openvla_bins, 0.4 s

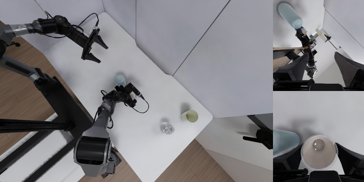R -43 29 788, 33 -2 94, 67 71 -22, 92. L -174 -184 613, 81 56 18, 57 -66 -49, 79. Camera 832, 0 -27 -96

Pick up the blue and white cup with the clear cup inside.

129 127 128 129 127 128 213 128 128 128 128 128 128 202
